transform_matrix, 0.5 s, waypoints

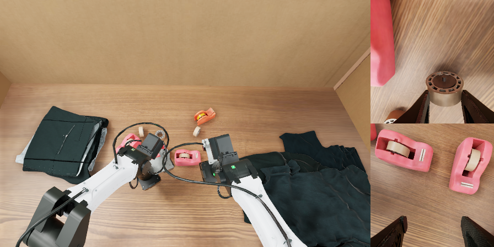R 325 -152 129, 37 12 -92, 29 -96 -1, 57. L 316 66 43, 8 -8 -99, -86 -50 -3, 34. Camera 68 -48 889, 49 -1 -87, 0 -100 2
right matrix: 0.882 0.287 0.374 0.325 0.261 -0.958 0.119 -0.152 0.392 -0.008 -0.920 0.129; gripper: 0.057
left matrix: 0.498 -0.863 0.084 0.316 -0.860 -0.504 -0.077 0.066 0.109 -0.034 -0.993 0.043; gripper: 0.034

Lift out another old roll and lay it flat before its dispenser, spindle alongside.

right matrix: 0.883 0.287 0.373 0.325 0.261 -0.958 0.119 -0.152 0.391 -0.008 -0.920 0.129; gripper: 0.058
left matrix: 0.444 -0.861 0.249 0.309 -0.751 -0.509 -0.420 0.075 0.489 -0.001 -0.872 0.047; gripper: 0.031
